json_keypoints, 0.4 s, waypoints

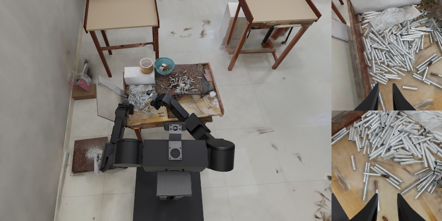R 462 129 99, 27 50 -82, 87 -49 -1, 24. L 428 290 125, 69 -10 -71, -14 -99 0, 17. Camera -192 47 1263, 46 -1 -89, 0 -100 1
{"right": {"points": [428.8, 69.7, 197.4, 442.5, 140.4, 98.9, 481.0, 118.5, 98.5]}, "left": {"points": [345.1, 301.8, 210.3, 425.9, 272.0, 124.7, 431.0, 308.7, 124.7]}}

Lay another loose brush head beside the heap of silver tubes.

{"right": {"points": [508.5, 39.2, 238.3, 530.0, 111.4, 141.0, 574.0, 78.0, 141.6]}, "left": {"points": [345.2, 301.5, 210.2, 425.8, 271.4, 124.5, 431.0, 308.7, 124.6]}}
